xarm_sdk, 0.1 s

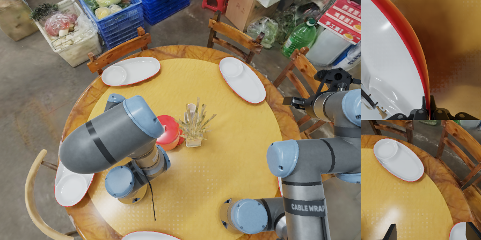R 368 -319 436, 48 -1 -87, -2 -100 0, 88. L 99 444 56, -74 22 -63, 25 -79 -56, 5. Camera -51 -5 1074, 39 10 -92, 24 -97 0
right.set_servo_cartesian([368.4, -318.9, 435.8, 179.8, -29.0, -1.2])
right.set_gripper_position(850)
left.set_servo_cartesian([98.8, 443.8, 56.0, -138.4, 32.1, 42.5])
left.set_gripper_position(48)

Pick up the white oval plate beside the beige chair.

left.set_servo_cartesian([146.9, 483.2, 94.6, -138.4, 32.1, 49.1])
left.set_gripper_position(0)
